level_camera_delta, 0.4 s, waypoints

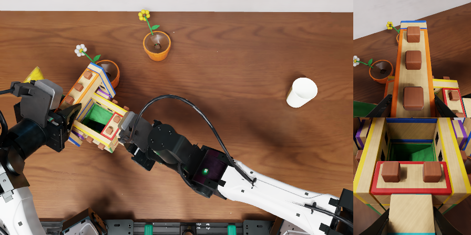R -118 678 200, -78 46 43, 48 -1 88, 32. L -219 564 232, 43 50 76, 88 -2 -48, 31. Camera 901, 0 94 34, 100 0 0

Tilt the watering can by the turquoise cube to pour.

R494452504504500508499 L499499500500499501469
